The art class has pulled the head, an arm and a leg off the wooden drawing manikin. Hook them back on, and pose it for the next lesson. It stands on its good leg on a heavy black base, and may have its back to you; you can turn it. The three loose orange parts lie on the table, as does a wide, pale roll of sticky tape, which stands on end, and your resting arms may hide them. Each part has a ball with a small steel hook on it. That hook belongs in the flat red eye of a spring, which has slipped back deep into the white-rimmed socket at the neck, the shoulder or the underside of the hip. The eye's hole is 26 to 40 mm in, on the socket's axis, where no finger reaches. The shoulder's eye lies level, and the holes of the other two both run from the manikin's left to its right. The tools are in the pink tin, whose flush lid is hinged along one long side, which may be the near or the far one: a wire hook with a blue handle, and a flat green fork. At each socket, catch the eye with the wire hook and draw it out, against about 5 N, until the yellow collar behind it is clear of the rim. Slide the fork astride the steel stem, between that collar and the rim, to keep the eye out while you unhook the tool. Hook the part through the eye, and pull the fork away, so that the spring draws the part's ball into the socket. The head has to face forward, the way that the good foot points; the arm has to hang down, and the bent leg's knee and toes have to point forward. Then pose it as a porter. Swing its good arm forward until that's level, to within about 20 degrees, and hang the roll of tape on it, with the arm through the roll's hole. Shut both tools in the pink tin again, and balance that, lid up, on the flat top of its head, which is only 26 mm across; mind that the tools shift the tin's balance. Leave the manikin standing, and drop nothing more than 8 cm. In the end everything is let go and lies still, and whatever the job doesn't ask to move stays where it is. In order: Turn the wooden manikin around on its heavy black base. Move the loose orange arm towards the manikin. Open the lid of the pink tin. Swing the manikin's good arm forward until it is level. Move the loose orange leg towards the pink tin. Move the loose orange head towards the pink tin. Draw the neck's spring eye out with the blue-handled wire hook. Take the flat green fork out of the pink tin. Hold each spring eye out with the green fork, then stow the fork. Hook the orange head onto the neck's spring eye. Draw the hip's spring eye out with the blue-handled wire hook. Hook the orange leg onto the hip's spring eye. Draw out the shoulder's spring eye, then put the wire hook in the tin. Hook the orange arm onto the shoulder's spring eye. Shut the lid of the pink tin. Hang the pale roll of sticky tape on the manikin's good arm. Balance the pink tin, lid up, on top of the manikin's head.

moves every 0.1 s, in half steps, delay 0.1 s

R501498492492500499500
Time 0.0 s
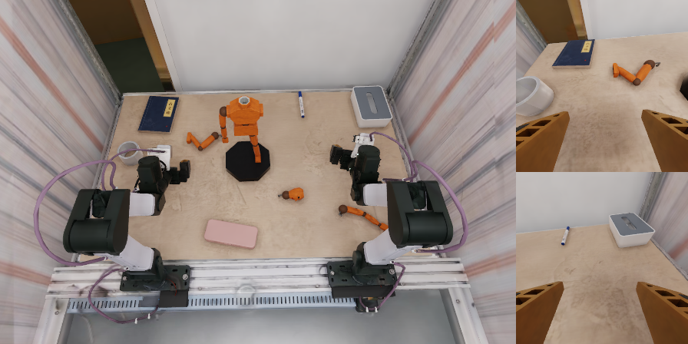C560 R578711394509541591599505488093 L423719383501548588600502498093

R499494486484500500500
R500476484484500500500 L501498492494500499500
R501448490488498501500 L500496484486500501500
R501444490486498501500 L500474482486498499500
R500458484480496500500 L501444488492496497500
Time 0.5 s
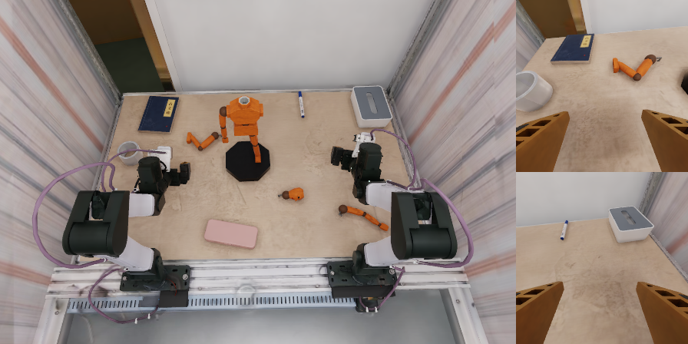C560 R578709392509548587599503488093 L423720380501553585600502498093

R498476476474494499500 L512420485502494496500
R501488470472494501500 L520412478507492495500
R503490472476494500500 L521432472505492494500
R503486474478494500500 L525432474507488493500
R500480476480494500500 L528430479511486493500
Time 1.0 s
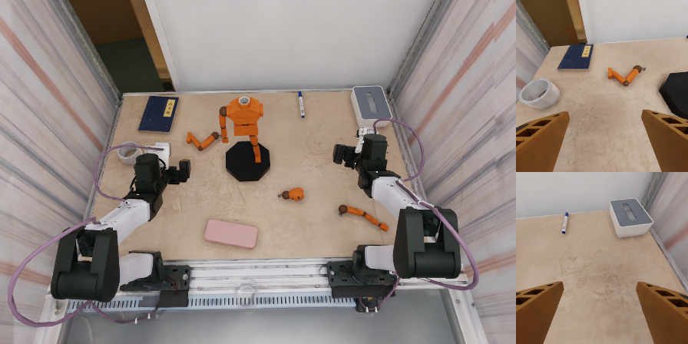C560 R578706388507561579599502489093 L426707375500551586600500500093

R502472480482494500500 L534422481515486493500
R502470478482494500500 L535408489521486494500
R502470476482494500500 L537406494521484492500
R501472474480494500500 L539406496521484492500
R501472472478494500500 L542408498523484492477
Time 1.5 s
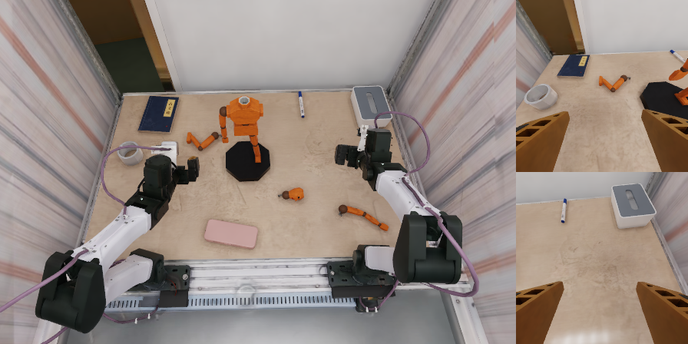C560 R578704384505570571600501491093 L438695372501543590600498500093

R501470470478494500500 L542406500523482492477
R503472470478494500500 L538410500523482492488
R503474466476494502500 L542410502521484492500
R502474464474492501500 L544416504519484494500
R502476464474492501500 L548422505517484496500
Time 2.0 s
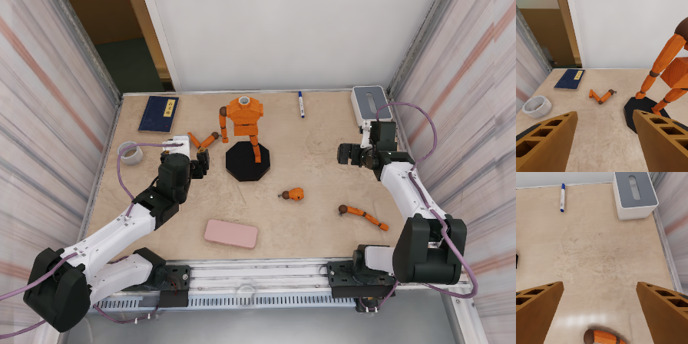C560 R578699380504579562600500494093 L450682371500532595600495502071

R500482462472492501500 L552426507517484496500
R500488460468492501500 L552426507516486498500
R500490460466494501500 L552428507516486498500
R502488460466494501500 L554424507514488497500
R502486458466494503500 L558424508514488497500
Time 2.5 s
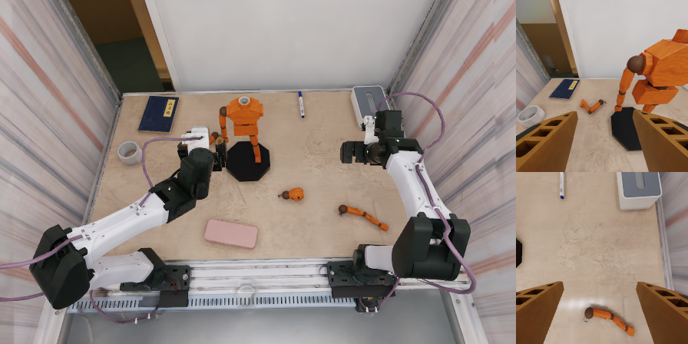C560 R578696376503586551600499497093 L462672372498525597600496503071

R502486458466494503500 L554428507512488497500
R502486460468494503500 L554432505510490501500
R500486460468494503500 L556434504508490505500
R502486462470494503500 L554438503508492505500
R501486468474494501500 L548442499505494509500
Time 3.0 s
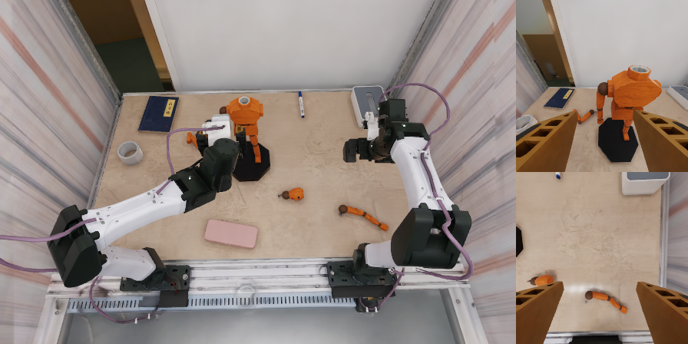C560 R579692372502593538600499499093 L476660374497519598600496504071

R501488472478496502500 L538450498501496510500
R501490474480496502500 L533452495501496510500
R500492478484496502500 L522462496499498510500
R502492484488498503500 L517470494499498510500
R501492488490498503500 L513476493497498510500
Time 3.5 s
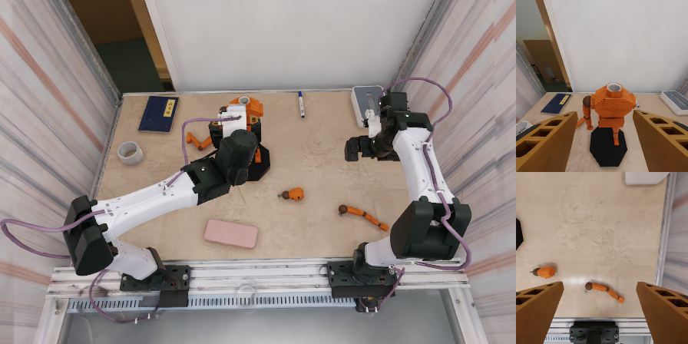C560 R579690370501595530600498502093 L485651374497517599600497504071

R503490492492498503500 L515474493497500508500
R501492494494498503500 L513476493497500508500
R501494492494498503500 L509482495499500506500
R499496492494500501500 L507482495
R499496492494500501500 L507480495500500504500
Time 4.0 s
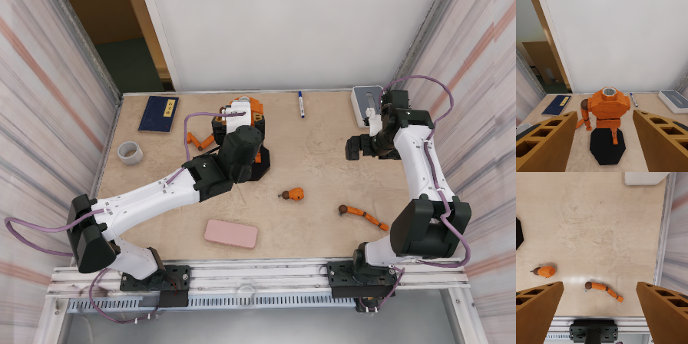C560 R580690371501595530600498502093 L487648373498517598600499503071

R499496492494500501500 L509474495502500502500
R499496492494500501500 L508476497
R499496492494500501500 L506484497
R499498492 L504488498
R501500494 L504488498
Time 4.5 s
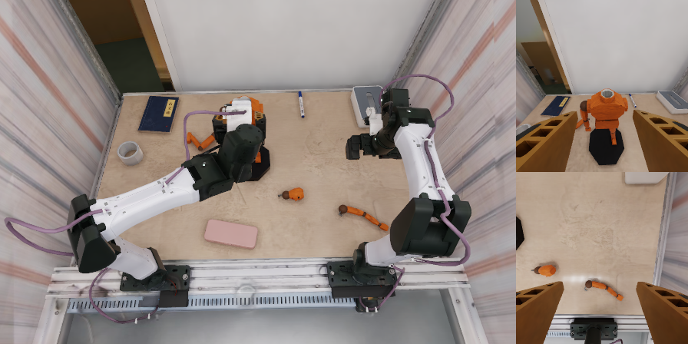C560 R580689371501596528600499502093 L487646373498517599600498502071

L504488498
L504488498
L502490496
L498496498
hold
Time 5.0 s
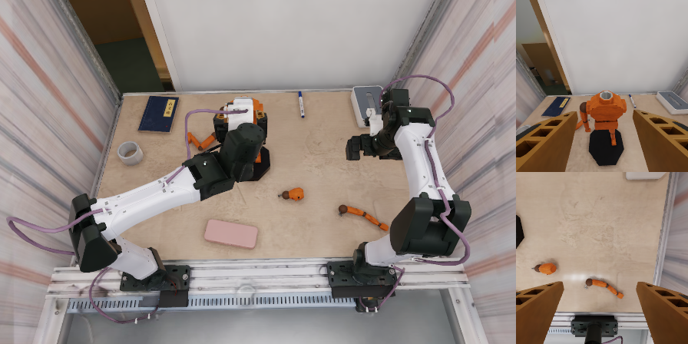C560 R580689370500596527600499502093 L488645372498516599600499502071

hold
hold
hold
hold
R500508496506486501500
R503516490510472501500
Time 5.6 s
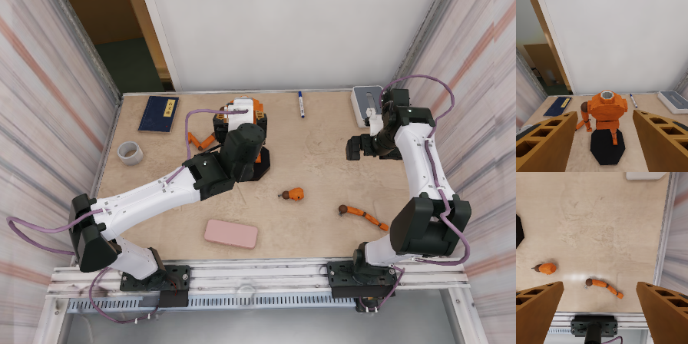C560 R580689370500596527600499502093 L488645372497517599600500503071

R507530475510462503500 L505504527500500496500
R510534465514456501500 L509508551503500494500
R510532463518454502500 L513518570
R510532463520452502500 L510522577503500494500
R510536463522452502460 L511514569503502492500
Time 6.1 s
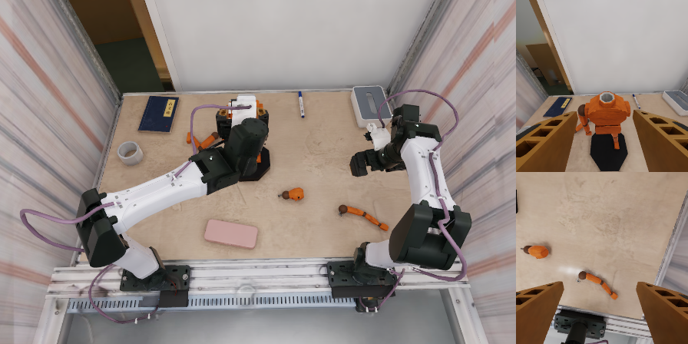C560 R582696362492596525598502521093 L488649379494518598600502505071

R510540461520452502460 L510504559505504490500
R510540459520452500468 L509498551505504488500
R510540461520450500488 L505498547505504488500
R510542459520450500494 L504500543505504490500
R510542459520450500500 L500504538505504492500
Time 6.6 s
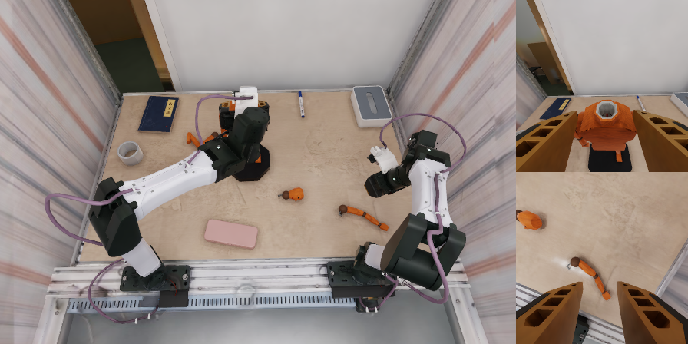C560 R587706350483595527589503546043 L488654389492519598600503508071

R508544457520450500500 L501498528505504492500
R508544457520452500500 L504494519505504492500
R508542459518454500500 L505490513505504492500
R506538462516460500500 L505490511505504492500
R498528476514468499500 L505490511505504490500
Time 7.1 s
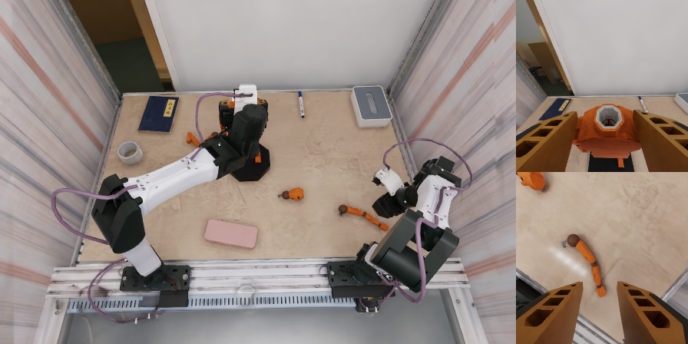C560 R591713341476593528578501562043 L488655392491518598600503508071

R494528479510474503500 L505490511505506490500
R492528479508478505500 L505492511503504492500
R494530477505482507500 L503496506
R490526483504486504500 L502498502
R487522487504488504500
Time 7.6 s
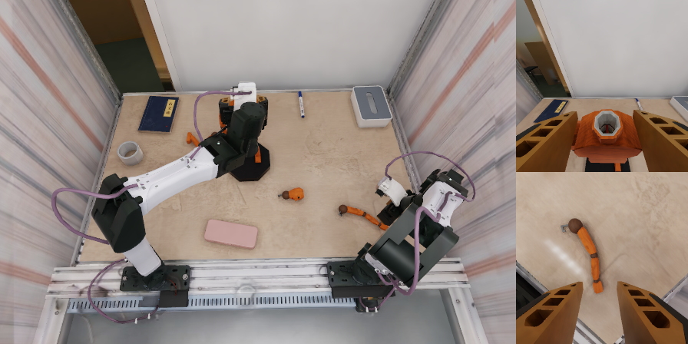C560 R594717337473592529570498572043 L489654393494517598600500507071

R487522487503490506500
R490524483501492508500
R487522485501494508500
R485520484501496508500
R485520484499500508500
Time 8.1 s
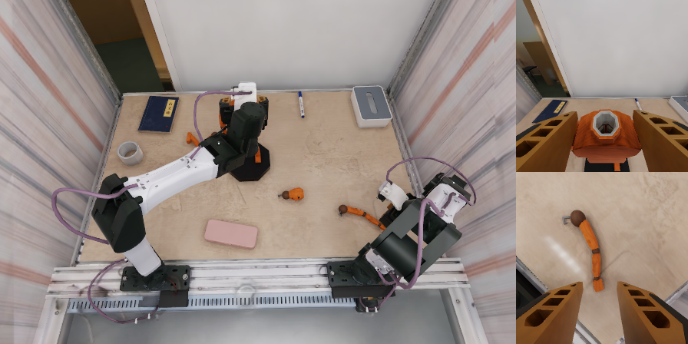C560 R595719335472592528567498575043 L489654393494517598600500506071

R485518486499500508500
R483516490499500508500
R483514492499500508500
R481514492499500508500
R481514492499500508500
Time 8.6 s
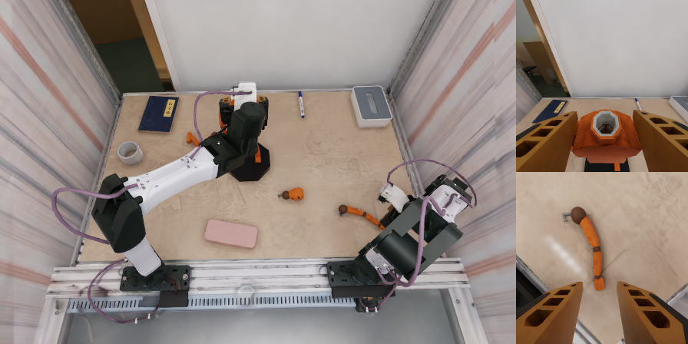C560 R596720334471592528567499575043 L489654393494517598600500506071

R483512492501500506500
R484508494
R492504499
hold
hold
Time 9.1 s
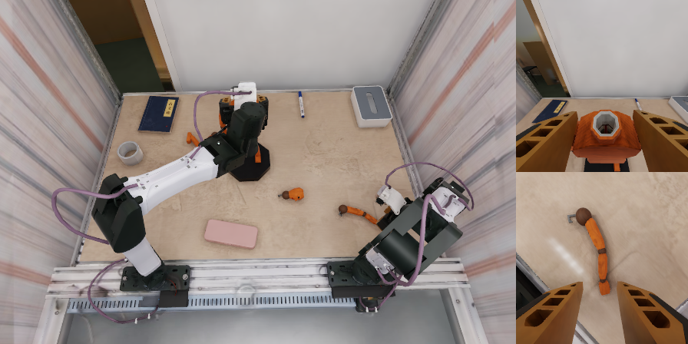C560 R593722333468591527567501575043 L489653393494517598600499506071

hold
hold
hold
L500502500500500500460
L500500500500500500460
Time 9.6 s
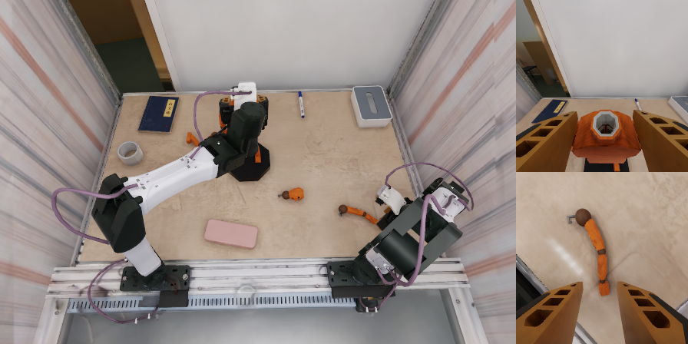C560 R593722333468590528567501574043 L489653393494517598600499506062

L500500500500500500460
L498500500500500502467
L498500500500500502467
L500500500500500502467
R501516512502500498500 L522500500500514502490
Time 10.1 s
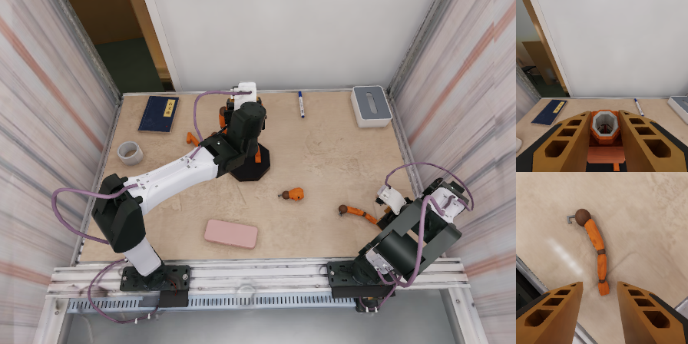C560 R593721333468591528567500574043 L489653393495517598600499506034

R503532526505502494500 L542500500500528502490
R499542530503502494500 L553500497500540500490
R493546529500502498500 L565500494502554502490
R494540521 L569500489502566502490
R494534516498504502500 L572500481502574500490
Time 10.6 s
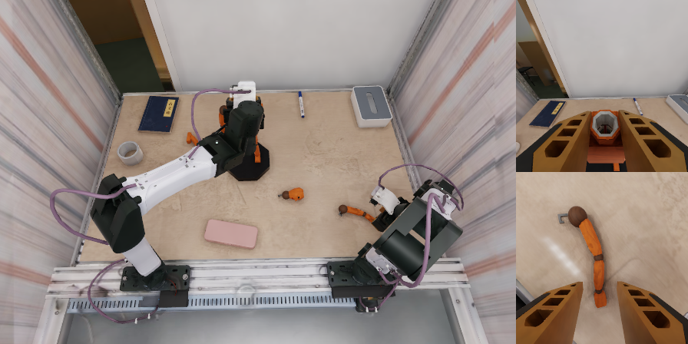C560 R592727336470591529565497576043 L489653394499518598600500501034

R497528514 L573500473502578500490
R497526512 L573500469502582500490
R495526512 L576500461504586500490
R495526510 L579500454504590500490
R491526507496502504500 L580500448504592500490
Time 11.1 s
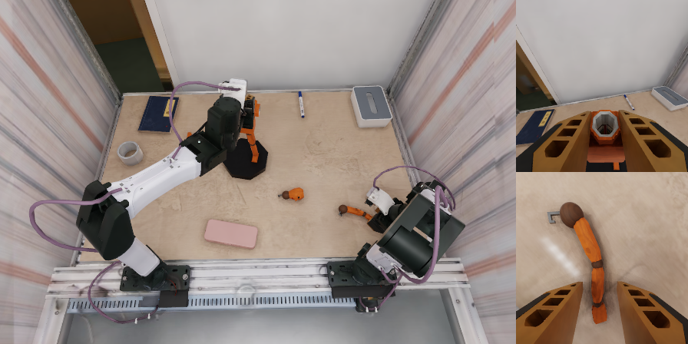C560 R590732337470591529565497576043 L487653396520518596598499480034

R488526503493502505500 L580500442504594500490
R492518501493502505500 L579500437504594500490
R496512502496504504500 L577500431504596500490
R498508502 L578502427504596500490
R498508502 L576502421504598500490
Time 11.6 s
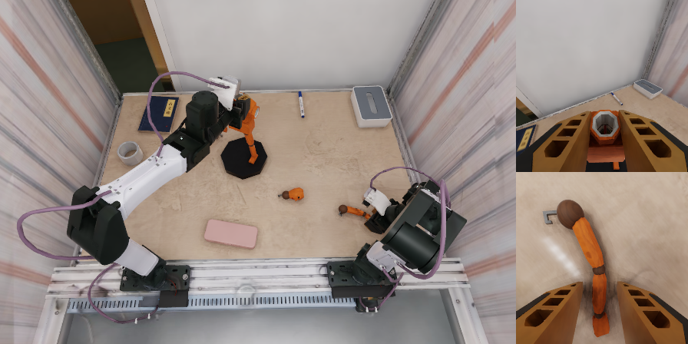C560 R589734338469591528565498576043 L486654397547519586588499452034

R498508500 L573502417504598500490
R498506502 L571502413504598500490
R498506500 L565502412504596500490
R498504500 L559502415504596500490
L552502421502592500490
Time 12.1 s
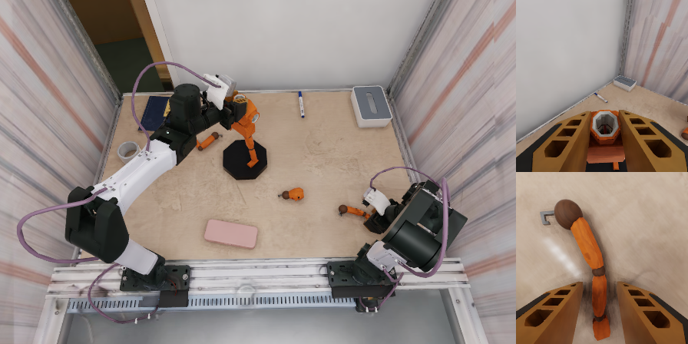C560 R589735338468591528566500575043 L487654394571518568570498428034

L542502426502588500490
L540502426502588500490
L536502425502588498490
L534502425502588496490
L530502423502590496490
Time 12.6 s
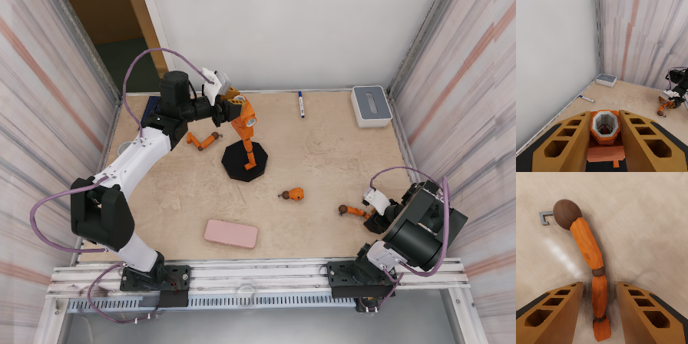C560 R589735338468591528566500575043 L487654393588520542544498410035

L528502420503590494490
L522502418501590492490
L520502416501584490490
L516502415499580490490
L514502417499570488490
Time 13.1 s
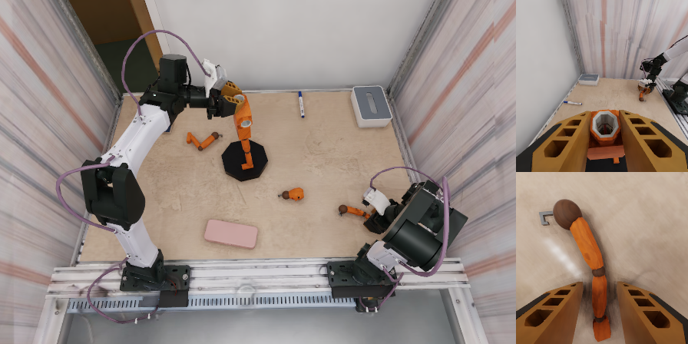C560 R589735338468591528566500575043 L487654393596523516517499401035

L510500421498560484490
L507500424496546481490
L507500434496536483490
L508502457493518485490
L510502479493504487490
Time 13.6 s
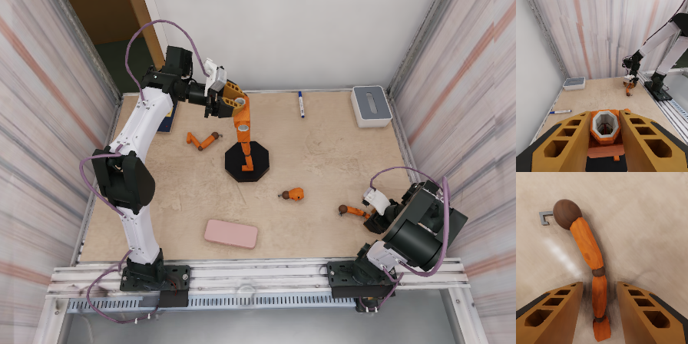C560 R589735338468591528566500575043 L488653389597523497497502400035

L511504489491498487490
L512502485495500489490
L511502489497500492490
L509502489497498494490
L507502489498496496490
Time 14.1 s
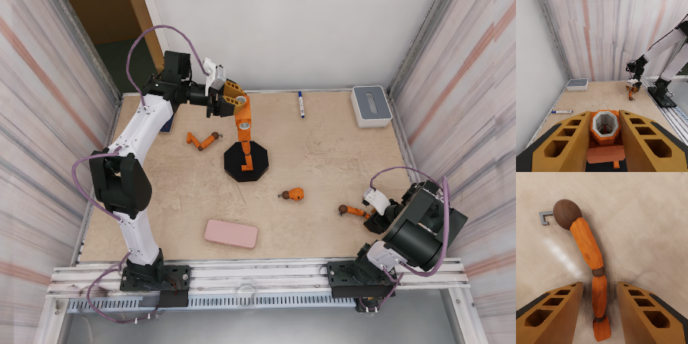C560 R589735338468591528566500575043 L488653392598518502503499400035

L507502495500494498490
L506502501500492500490
L508502505500488500490
L508502505500490502490
L508500503500492502490
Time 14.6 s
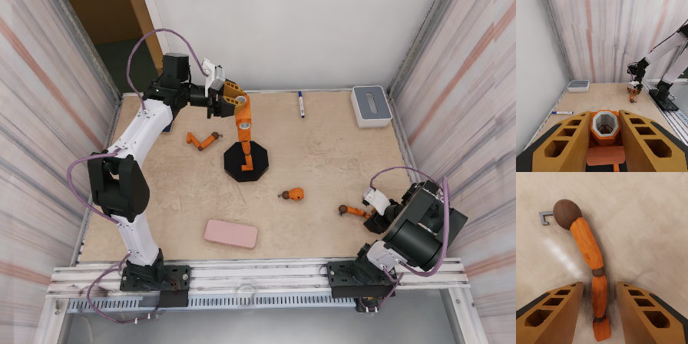C560 R589735338468591528566500575043 L488653392599515504505498400035

L508500503502492502490
L508500503502492502490
L506500503502492502490
L506500503502492502490
L508502503502492502490
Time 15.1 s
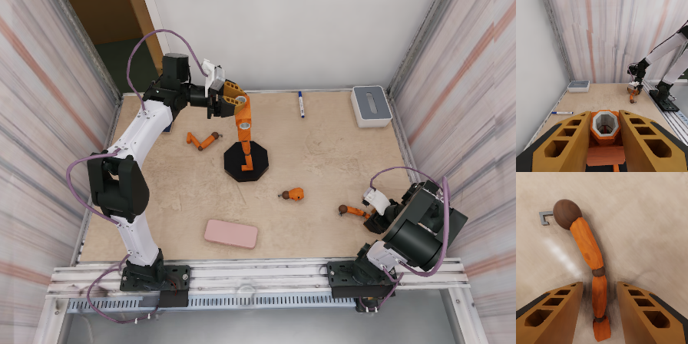C560 R589735338468591528566500575043 L488653392599515504505498400035

L508500503502492502490
L508502503502492504490
L508502503502492504490
L508500503502492504490
L506500503502492504490
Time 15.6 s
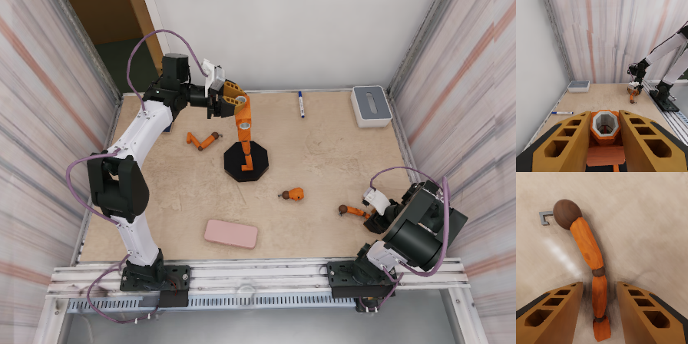C560 R589735338468591528566500575043 L488653392599515505505498400035

L506502503502494504490
L506500503
L506500503
L504502502
hold
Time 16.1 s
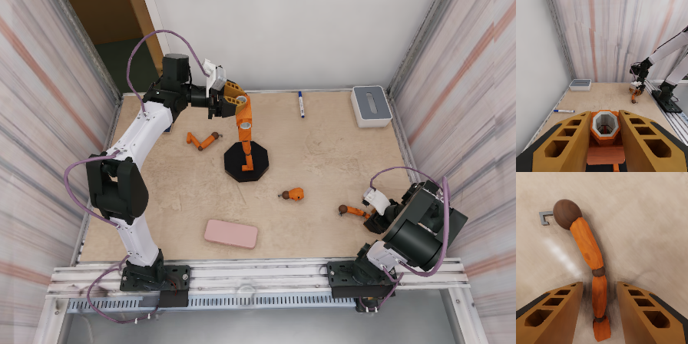C560 R589735338468591528566500575043 L489653392598517507508498400034

hold
R500500500500500500460
R500500500500500500460
R500500500500500500480
R500500500500500500484
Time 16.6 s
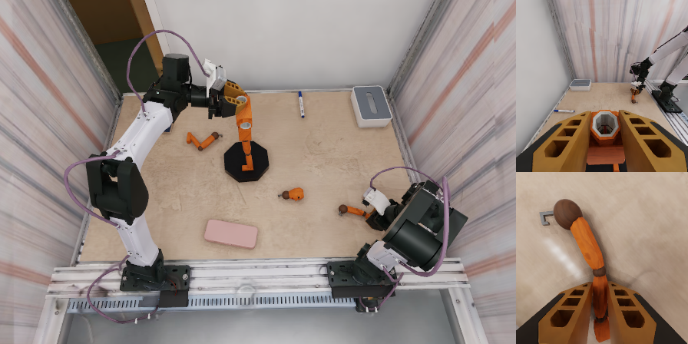C560 R589735338468591528566500575017 L489653392598517508508498400034

R500500500500500500484
R500500500500500500484
R495484493496500504490
R487466487493502507490
R477454490493506505490 L500500520502488500490
R472446495496512502490 L498500540502474500490
R446458497498516500490 L495500548502464500490
R426472495496520502490 L490500555502458498490
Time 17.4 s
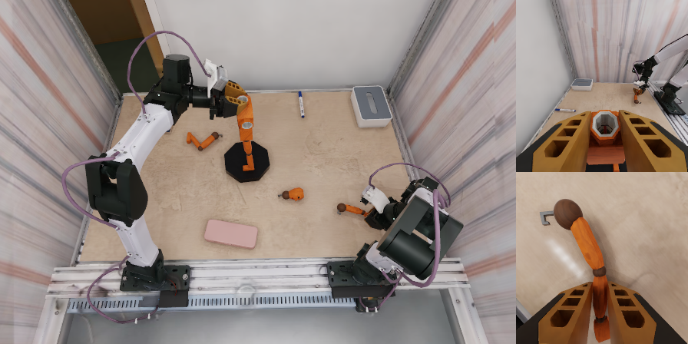C560 R585730338468591527566501575017 L490653392598517512512497401034

R433490489494520503490 L485502555504464498490
R431500483491522505490 L481502552504464498490
R431500487492524503490 L475502552506462499490
R435498492496520500490 L473504548506462501490
R436492502502522500490 L467504549506458501490
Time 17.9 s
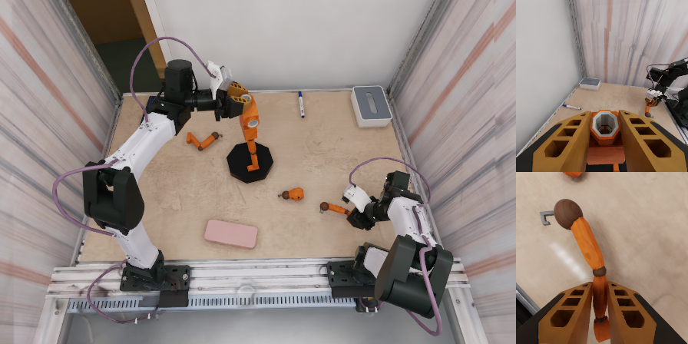C560 R569728336468591526567502575017 L492653393595517525526496404034

R437492508504524498490 L463504551506452503490
R439492512506522499490 L459504552506452503490
R438488520510520501490 L452504554504448502490
R435486526512520501490 L446502559502444500490
R429484529516516504490 L442502561502440500490
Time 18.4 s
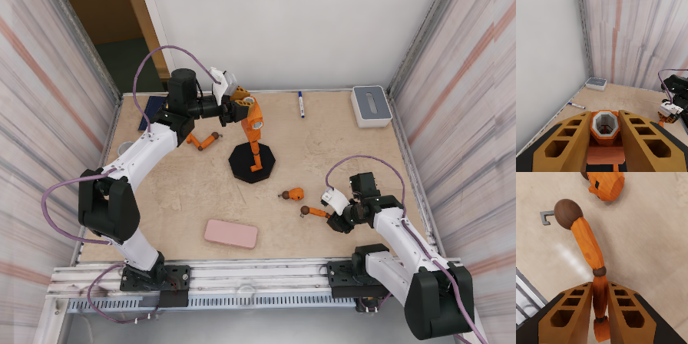C560 R554727333469592524566503575017 L494653391592516536537498407034

R423480531516516506490 L438502558500438502490
R422478533516516506490 L436502554500438504490
R416474536517514508490 L435502552498438504490
R408468539517512510490 L433502550498440504490
R399462542519510512490 L433502548498442504490
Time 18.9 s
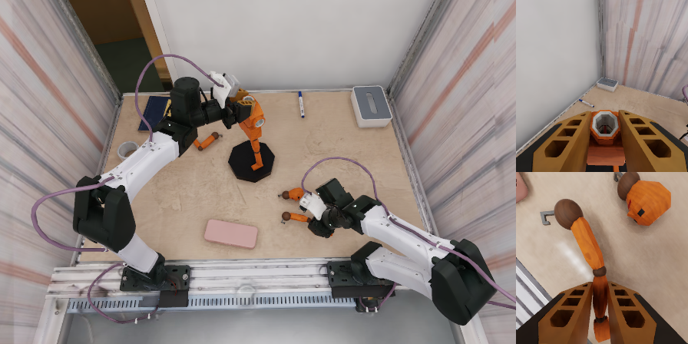C560 R539728330471593521562502578017 L493653393583515553554498416034

R399458542521508516490 L433504544498446502490
R396458540519508516490 L434504542500450502490
R396462534517508514490 L436504540498454502490
R398464532515508514490 L438504536498460504490
R396464532515508516490 L441504532498468504490
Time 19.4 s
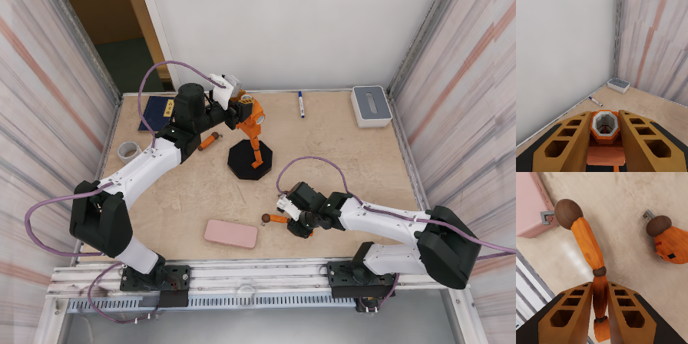C560 R523727329471594519558501582017 L492653394573515567568498427034

R395466530513508515490 L443504527498476504490
R399466528513506513490 L445504523498480504490
R395466526513506513490 L454504514498488504490
R393468526513506513490 L465504507498496504490
R399470524511506513490 L470504501498502504490
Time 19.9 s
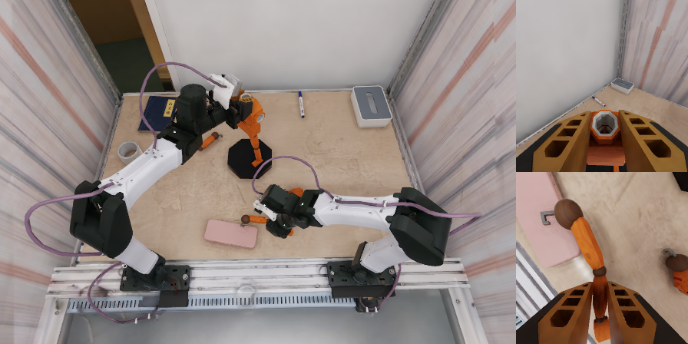C560 R507725328471594519555501583017 L491653395570515570571498429034

R399472524511506513490 L479504492497510506490
R397472524509506513490 L486504483497518506490
R402474520509506513490 L490504477497522506490
R402476518509506511490 L488504481497520506490
R404480517509506509490 L488504481497518506490
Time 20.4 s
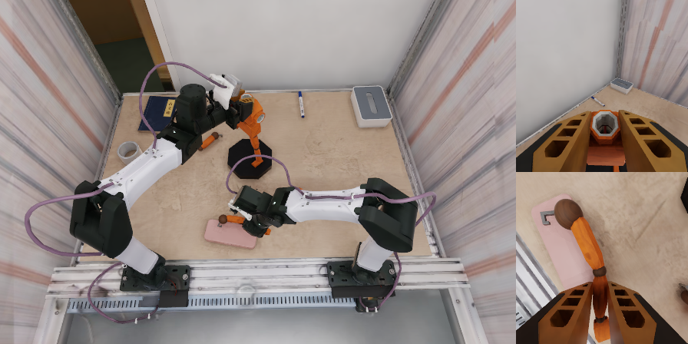C560 R489724328468593518553502585017 L492653395571515569570498428034

R410482517507506507490 L488504483497516506490
R412484515506506505490 L488504483497516506490
R412486513506506503490 L488504483497516506490
R420488512506506503490 L487504485497516506490
R419494510506504501490 L488504483497516506490
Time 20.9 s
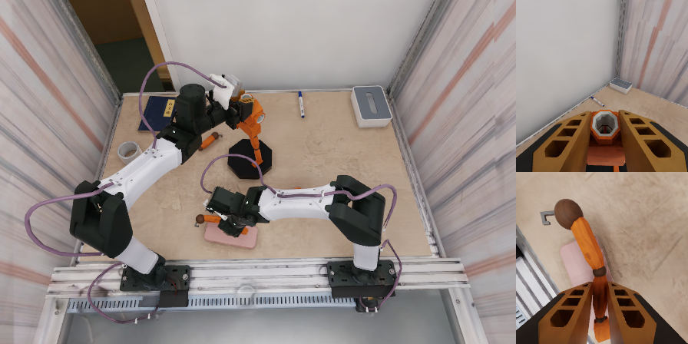C560 R471723328466592518552502586017 L492653395572515568569498428034

R421496510506506501490 L488504483497516506490
R422496512506506501490 L487504485497516506490
R420498512506506501490 L487504485497516506490
R420502512506506499490 L488504483497516506490
R424502513506506499490 L487504485497516506490
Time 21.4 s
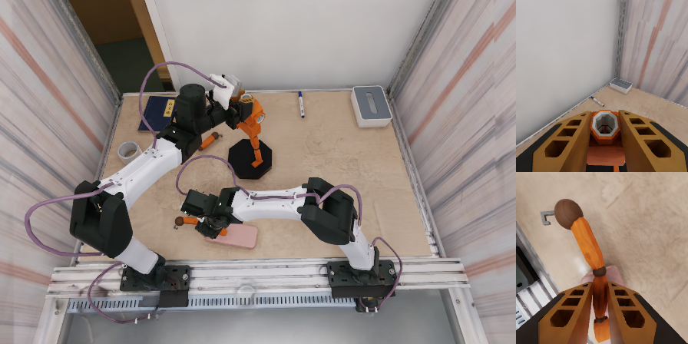C560 R455724327466592517550502586017 L492653395572515568569498428034

R425508511506506499490 L487504485497516506490
R425512511506508499490 L487504485497516506490
R439510512506508499490 L487504485497516506490
R441512512508508501490 L487504485497516506490
R448510513508508501490 L487504485497516506490
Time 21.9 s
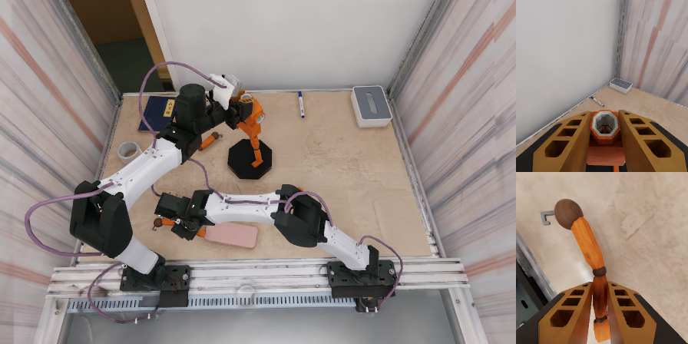C560 R439727327466592518550502587017 L492653395572515568569498428034

R452506515508508503490 L487504485497516506490
R458510514508508505490 L487504485497514506490
R466512515508508505490 L487504485497514506490
R468510515508506505490 L487504485497514506490
R474514516507506507490 L485504484497514506490
